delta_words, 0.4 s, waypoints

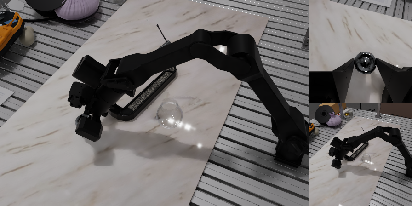R -223 687 555, -61 79 6, 10 0 100, 48. Camera 737, -3 74 67, 100 4 0

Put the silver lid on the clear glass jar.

R right 148 up 62 away 24 cw 11 close 6
